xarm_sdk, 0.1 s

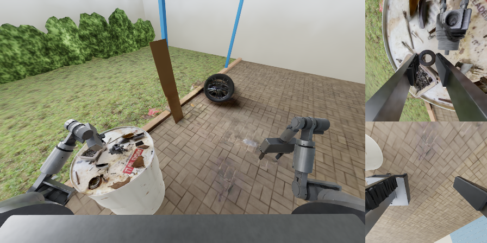R 467 -541 154, -1 -3 -100, 0 -100 3, 96. L 594 564 136, 33 6 -94, -78 -55 -31, 27. Base. Camera 58 1 850, 73 0 -69, 0 -100 0
right.set_servo_cartesian([467.4, -541.3, 154.1, 178.3, 0.5, -0.1])
right.set_gripper_position(850)
left.set_servo_cartesian([593.9, 563.6, 136.4, -162.0, -8.0, -57.3])
left.set_gripper_position(239)
base.move(0.0, 0.0, 0.0)

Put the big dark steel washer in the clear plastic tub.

right.set_servo_cartesian([467.4, -541.2, 154.3, 178.3, 0.5, -0.1])
left.set_servo_cartesian([592.5, 604.9, 127.3, -159.7, -10.9, -49.5])
left.set_gripper_position(200)
